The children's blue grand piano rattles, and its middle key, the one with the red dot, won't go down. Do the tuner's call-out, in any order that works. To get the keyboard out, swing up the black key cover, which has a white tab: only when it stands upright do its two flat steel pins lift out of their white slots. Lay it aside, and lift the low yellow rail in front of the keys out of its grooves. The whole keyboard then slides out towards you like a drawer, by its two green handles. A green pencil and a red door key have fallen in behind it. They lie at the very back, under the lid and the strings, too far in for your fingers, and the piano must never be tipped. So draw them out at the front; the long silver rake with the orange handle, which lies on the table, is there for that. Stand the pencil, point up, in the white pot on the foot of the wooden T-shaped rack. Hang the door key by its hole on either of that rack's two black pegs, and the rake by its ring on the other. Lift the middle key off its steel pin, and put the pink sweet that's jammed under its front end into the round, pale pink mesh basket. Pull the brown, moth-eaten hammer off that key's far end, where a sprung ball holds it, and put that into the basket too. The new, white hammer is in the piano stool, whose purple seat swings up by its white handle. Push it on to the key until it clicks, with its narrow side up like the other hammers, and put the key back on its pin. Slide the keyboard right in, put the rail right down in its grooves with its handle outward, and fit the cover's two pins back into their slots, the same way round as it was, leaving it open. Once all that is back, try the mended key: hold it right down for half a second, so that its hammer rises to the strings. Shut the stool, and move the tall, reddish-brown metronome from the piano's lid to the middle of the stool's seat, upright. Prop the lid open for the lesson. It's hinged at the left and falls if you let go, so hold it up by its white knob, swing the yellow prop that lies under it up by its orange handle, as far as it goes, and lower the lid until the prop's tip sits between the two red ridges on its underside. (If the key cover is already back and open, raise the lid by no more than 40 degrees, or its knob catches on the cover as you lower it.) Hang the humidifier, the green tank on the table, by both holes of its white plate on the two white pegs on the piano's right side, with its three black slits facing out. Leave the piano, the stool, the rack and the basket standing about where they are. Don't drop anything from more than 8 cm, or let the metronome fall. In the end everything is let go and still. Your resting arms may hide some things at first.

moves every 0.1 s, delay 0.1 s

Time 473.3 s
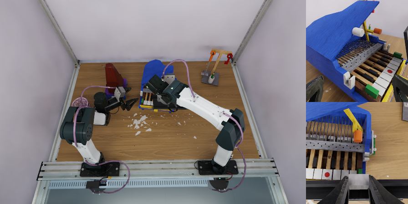C561 R525691374512578562599489494022 L480705381586505551551494414079

R474472529525504505490 L501488494505505499500
R477473527523504505490 L500491496503504499500
R481474525521504504490 L500493497503503499500
R481475523520503504490 L499494499
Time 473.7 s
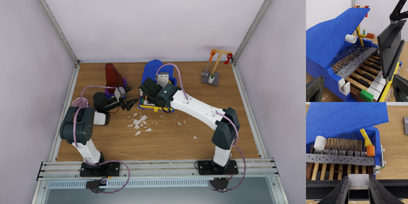C561 R518689378513568572599490492022 L481702379589501546546497411079

R481475521519502504490 L498497500
R483475519518502504490 L498499501
R485476519517503504490 L498500501
R486478518517503504490
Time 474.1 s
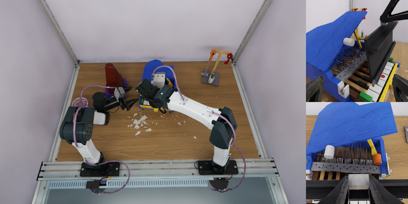C561 R514688381512561578599490492022 L481701379589500545545498411079

R486480517516503504490
R487479515515502504490
R491481513513503504490
R494483512511503504490
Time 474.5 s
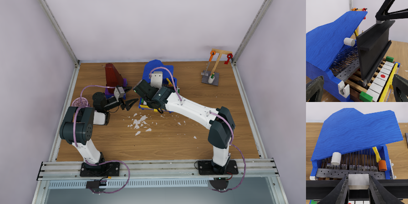C561 R511687382512556582599490493022 L480701379589500545545498411079

R496485511509503504490
R496486510509503504490
R497486510508503504490
R497487509508503504490
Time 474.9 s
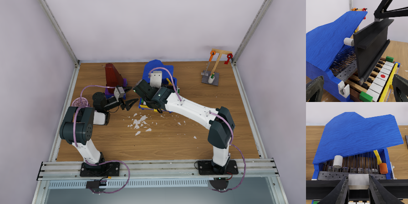C561 R511686383512554583599491492022 L480701379589500545545498411079

R497490507506502503490
R497492505504502503490
R498495503502501502490
R499496501
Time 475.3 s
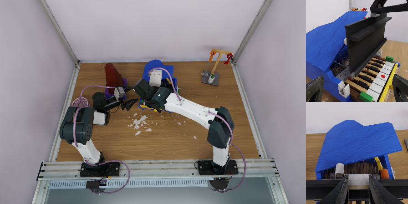C561 R510684385513550586599493489022 L480701379589500545545498411079

R499496500
R499495500
R499497500
hold
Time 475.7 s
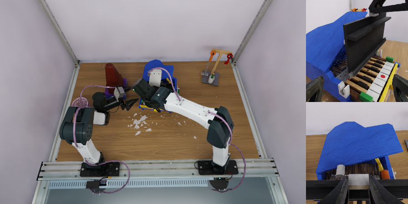C561 R510683385513549586599493489022 L480701379589500545545498411079

hold
R501502499
R501502499
R501502499
R501502499
R501502499
R501502499
hold
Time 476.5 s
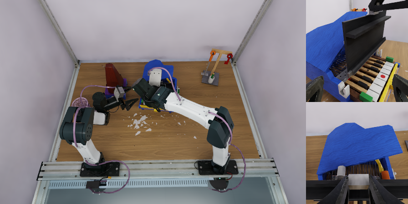C561 R510683385513549586599494489022 L480701379589500545545498411079

hold
R501504502
R502506505500500501490
R504508508
R504510510499501502490
R503510509
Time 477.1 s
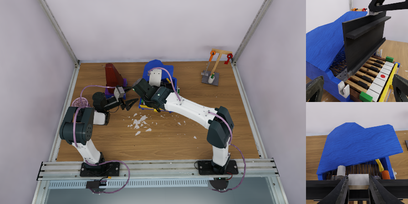C561 R510683386513549586599494489022 L480701379589500545545498411079

R501510507
R498513505
R497516504
R497518504
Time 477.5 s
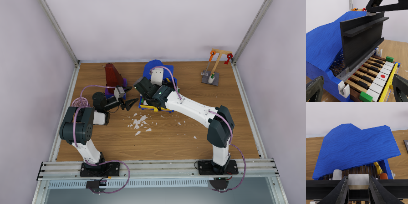C561 R512684387514549586599495487022 L480701379589500545545498411079

R497516504
R497513504
R497511503
R498511503
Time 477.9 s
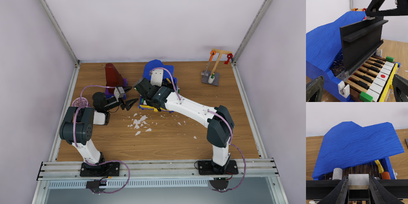C561 R512685388514549586599495487022 L480701379589500545545498411079

R498511502
R498511502
R498509502
R498506502
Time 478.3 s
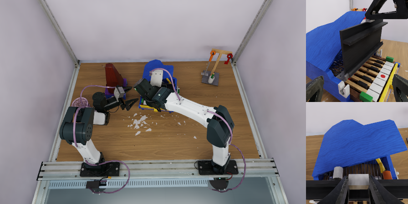C561 R511687388513550586599496488022 L480701379589500545545498411079

R499502501
hold
hold
hold
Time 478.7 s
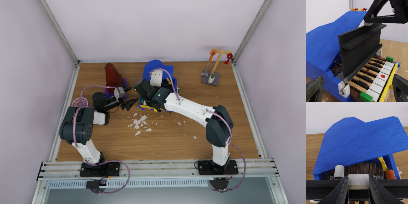C561 R511688388512550586599496488022 L480701379589500545545498411079

R502501501
R503503502
R503505502
R502505501
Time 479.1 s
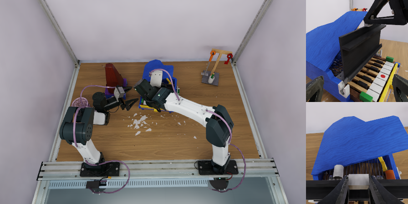C561 R511689388512550586599495488022 L480701379589500545545498411079

R500505500
R499505500
R499503500
hold
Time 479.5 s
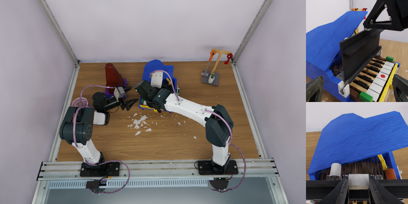C561 R512692389513550585599495488022 L480701379589500545545498411079

hold
hold
hold
hold
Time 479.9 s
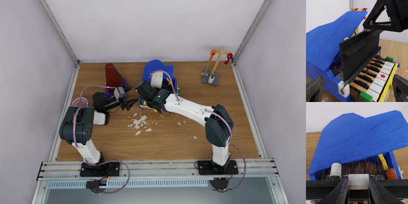C561 R511692389512550586599495488022 L480701379589500545545498411079

R499500499
R498499499
R496500499
R496500500
R496500500
R496499500
R496497500
R496497500
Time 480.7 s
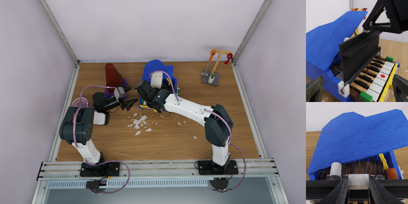C561 R511692389513550586599495488022 L480701379589500545545498411079

R497497499
R498497499
R499496498
R499496498
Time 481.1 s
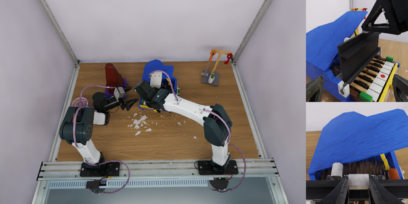C561 R511693389513550585599495488022 L480701379589500545545498411079

R499497498
R500498499
R500498500
R500498500
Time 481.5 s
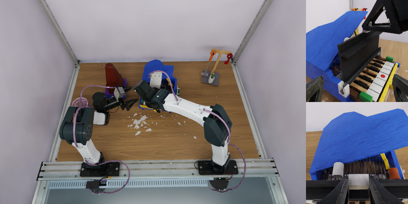C561 R510692389513551585599495488022 L480701379589500545545498411079

R500498500
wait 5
R501501500
R501504499
R501507499501500501490
R501509499501500502490
R503512499
R504512500501500503490
R505512500501499504490
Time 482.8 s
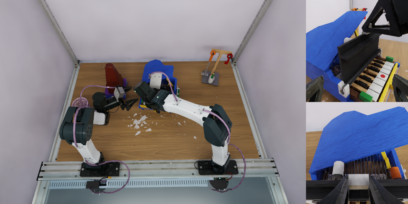C561 R510693389513550586599496488022 L480701379589500545545498411079

R506512500500499505490
R505510500499499505490
R504505500499499504490
R504505500499499504490
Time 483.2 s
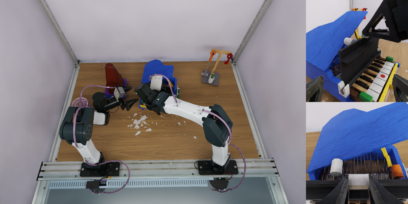C561 R511696389512548587599497488022 L480701379589500545545498411079

R504505500498499504490
R504505500498499504490
R504505500498499503490
R503504500498499503490
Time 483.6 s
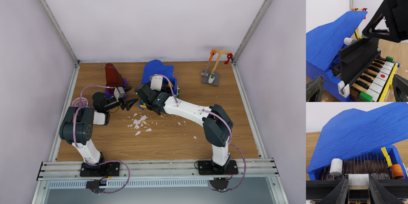C561 R511696389512548587599498488022 L480701379589500545545498411079

R502503500
R501502500
R501502499
R500502499
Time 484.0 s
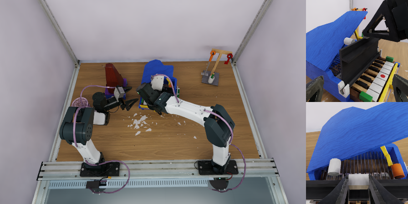C561 R512696389510550586599501488022 L480701379589500545545498411079

R500502499
R500502499
R500502500
R500502500
R500502500
R500502499
R500502499
R501502501498500500490
R501502503496500500490
R501502505494500500490
R500502505493499501490
R499502504494500500490
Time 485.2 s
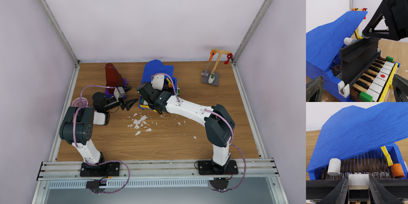C561 R512696389509552585599501489022 L480701379589500545545498411079

R499502503497500499490
R499503503498501498519
R498503502499501498519
R498503502499501498518
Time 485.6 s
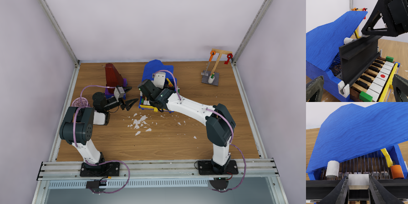C561 R513696390508555583599502489030 L480701379589500545545498411079

R498501504
R498500504
R499501503
hold
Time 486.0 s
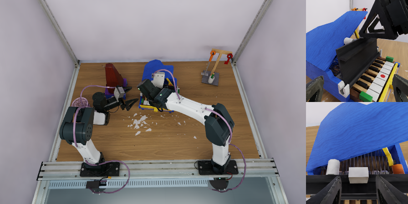C561 R512697390508556582599501489039 L480701379589500545545498411079

R501498501
R501497501
R501497501
R501497501
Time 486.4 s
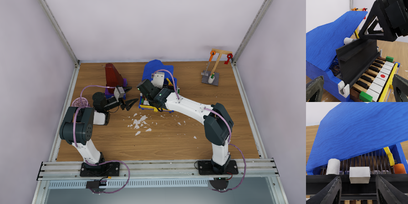C561 R512697390509557582599501489039 L480701379589500545545498411079

R501498500
hold
hold
hold
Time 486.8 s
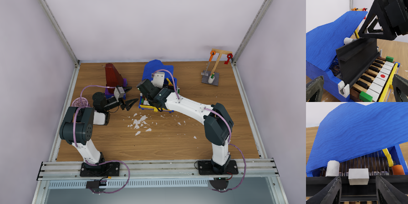C561 R512697390510556583599501488039 L480701379589500545545498411079

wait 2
R498494490
R497489481
R496483472
R496476467
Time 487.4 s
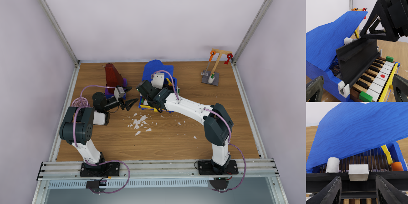C561 R511697388510556582599500488039 L480701379589500545545498411079

R499490472496500502461
R502505477492501503461
R505512485491501503477
R503525486487500503500
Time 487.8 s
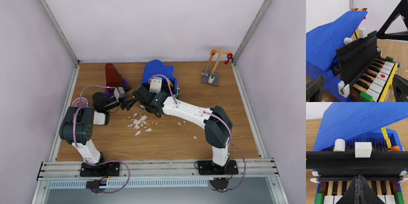C561 R509697381511558580599499488000 L480701379589500545545498411079

R500533485485499504500
R498538485484498503500
R499535487486498502500
R501537487486498501500
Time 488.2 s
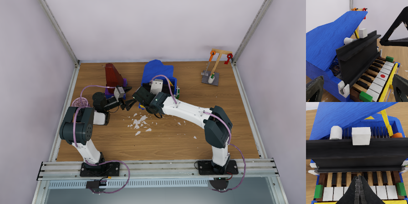C561 R509700379509564576599501487000 L480701379589500545545498411079

R502535488487498500500
R503534488487499500500
R503532489488499499500
R504530490489499499500
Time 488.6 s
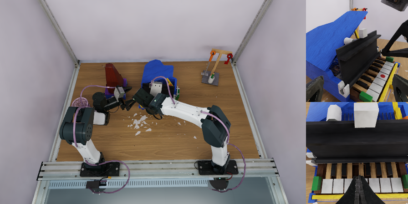C561 R508706377507569572599502488000 L480701379589500545545498411079

R505528490489499499500
R505526491490499499500
R505526491490499499500
R505526491490499499500
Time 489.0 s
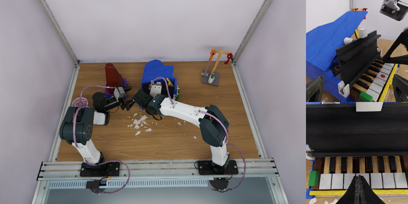C561 R508711376507573568599502488000 L480701379589500545545498411079

R506523491491499499500
R506520492492499499500
R506517492493499499500
R506516493494499499500
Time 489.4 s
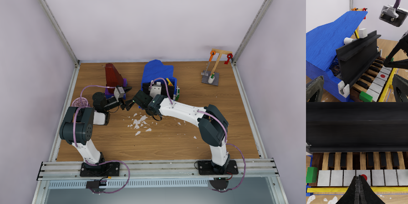C561 R507713375506575566599502489000 L480701379589500545545498411079

R506515493494499499500
R506515494494499499500
R504511495495499499500
R502505498497500500500
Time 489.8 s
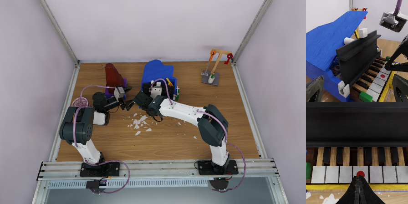C561 R508716373507577563599500489000 L480701379589500545545498411079

R501502498
R501502499
hold
hold
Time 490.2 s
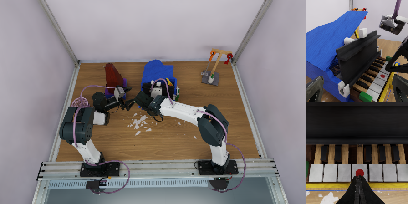C561 R509717373506578562599500489000 L480701379589500545545498411079

hold
R503506504
R506510507500501501500
R505510508
R501509508
R495505506502499503500
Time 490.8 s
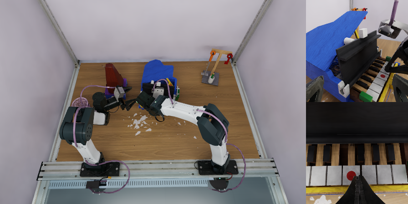C561 R512720374509579560599499487000 L480701379589500545545498411079

R492507505503499503500
R491508503502498502500
R491508503502498502500
R490507503502498501500
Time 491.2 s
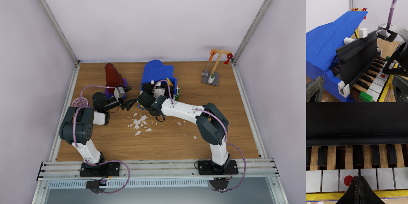C561 R512722375509579560599500486000 L480701379589500545545498411079

R490507503502498502500
R490507503502498502500
R491504502502498501500
R492502501
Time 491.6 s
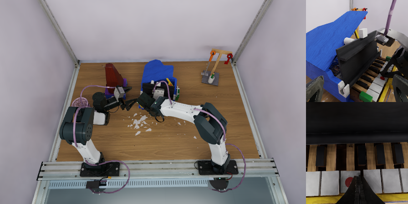C561 R512724375508579561599500486000 L480701379589500545545498411079

R493502501
R493502501
R493502501
R493502501
R494502501
R495502500
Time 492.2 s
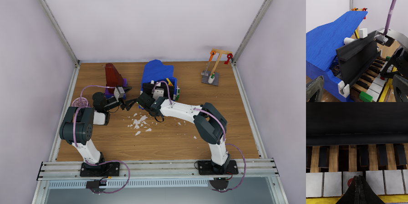C561 R511724376508579561599501486000 L480701379589500545545498411079

R496502499
R498502499
R499503499
R499502499
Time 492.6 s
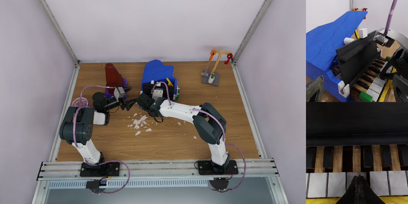C561 R510724376507577563599501487000 L480701379589500545545498411079

R499502498
R500502499
R500502499
R499502499
R499502499
R500502499
R500502499
R500502499
R499499499
R500497499
R500494499
R500492499
R500482499
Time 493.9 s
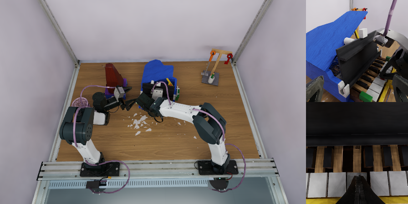C561 R510724376507578563599501488000 L480701379589500545545498411079

R500472499
R499461480
R497449463502500500500
R497450458503500501540
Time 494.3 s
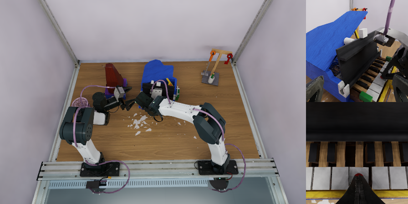C561 R509723373507581559599498490000 L480701379589500545545498411079

R500447465505502503540
R505447481508505506540
R509452492508507506512
R509457495509507505507
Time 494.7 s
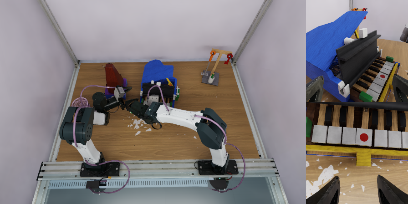C561 R506719361507583556600495495043 L480701379589500545545498411079

R507459496509506505500
R505458497509505505500
R505457499510505506500
R505455500511505506500
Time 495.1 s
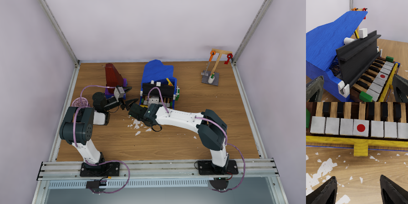C561 R506718356508583555600495494050 L480701379589500545545498411079

R505456501511505506500
R506458503511505506500
R506459507511505506500
R507459509511505506500
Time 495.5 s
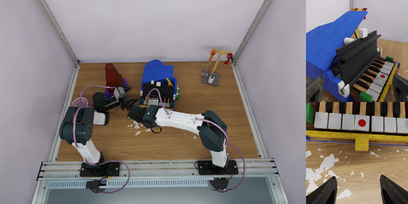C561 R505717354508584554600495493050 L480701379589500545545498411079

R507460510511505506500
R507460510511505506500
R507459510511505506500
R506462509511504505500
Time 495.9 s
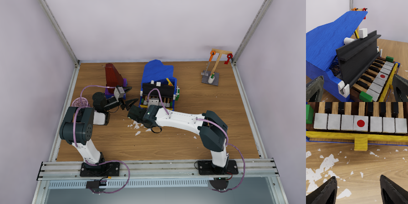C561 R506716354507583555600496492050 L480701379589500545545498411079

R505470508509503504500
R505484506506502501500
R503498503
R501505501
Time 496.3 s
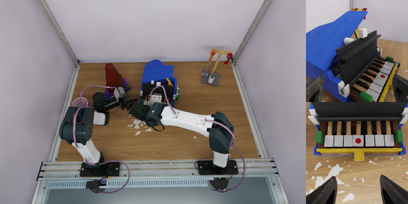C561 R507706356505578562599502489050 L480701379589500545545498411079

R500506500
R499507500
R499507500
R499506500
R499506500
R499506500
R499505500
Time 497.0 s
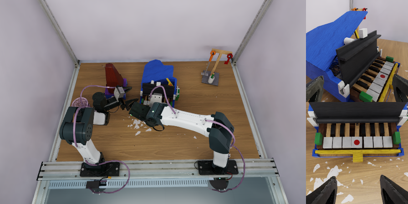C561 R507706356506578563599502489050 L480701379589500545545498411079

R500503500
R500501499
R500501499
hold
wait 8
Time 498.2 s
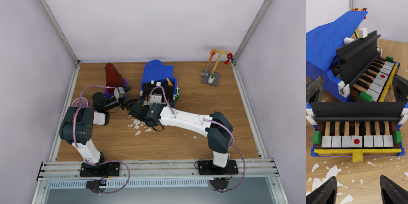C561 R507707356507578562599501489050 L480701379589500545545498411079

hold
hold
hold
hold
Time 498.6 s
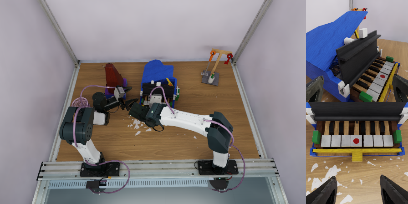C561 R507707356507578562599500489050 L480701379589500545545498411079

done
